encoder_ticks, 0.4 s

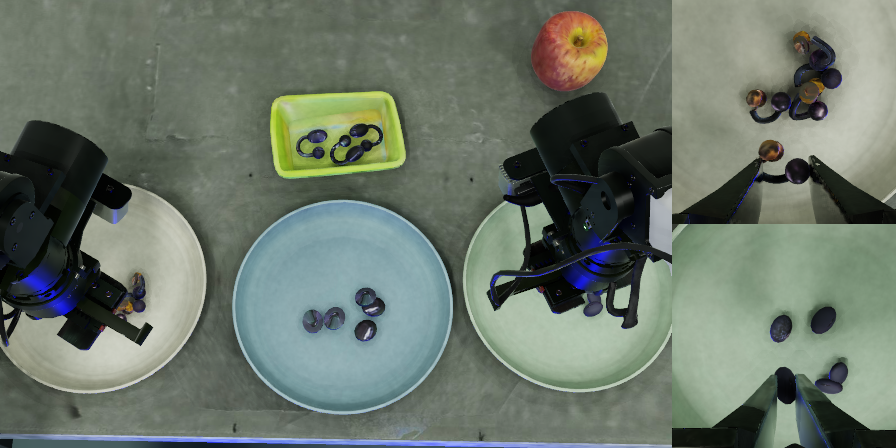R joints 23 94 63 -57 0 -1, 265 -195 54, 0 0 -100, 41 -91 0, 8. L joints -19 84 54 -58 -1 10, 229 227 57, 0 -1 -100, -48 -87 1, 22. Camera 26 6 866, 34 0 -94, 3 -100 1
2311,3115,2766,1396,2049,2032,8,1836,3006,2662,1390,2040,2167,22

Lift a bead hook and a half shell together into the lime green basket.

2310,3095,2817,1317,2050,2030,0,1837,2992,2715,1309,2039,2167,16
